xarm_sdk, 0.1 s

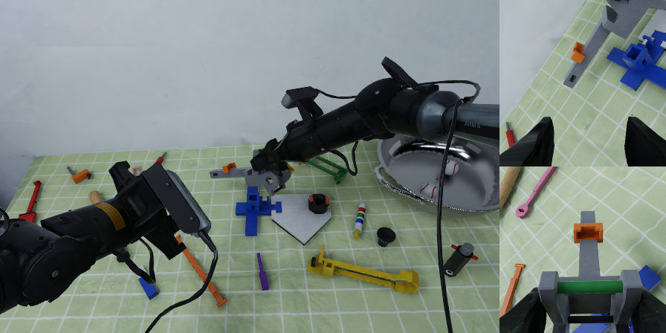R 430 6 153, 26 72 -64, 72 -59 -37, 47. L 316 143 192, 76 -35 -55, -64 -55 -53, 40. Camera 13 14 547, 71 4 -70, 0 -100 -7
right.set_servo_cartesian([430.3, 5.9, 152.8, -150.0, -42.6, 29.5])
right.set_gripper_position(397)
left.set_servo_cartesian([316.3, 143.1, 192.2, -136.0, -39.7, -81.0])
left.set_gripper_position(342)

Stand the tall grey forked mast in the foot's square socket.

right.set_servo_cartesian([393.2, -4.7, 160.9, -147.9, -39.4, 24.2])
right.set_gripper_position(14)
left.set_servo_cartesian([322.8, 116.6, 182.0, -132.4, -35.2, -90.0])
left.set_gripper_position(341)
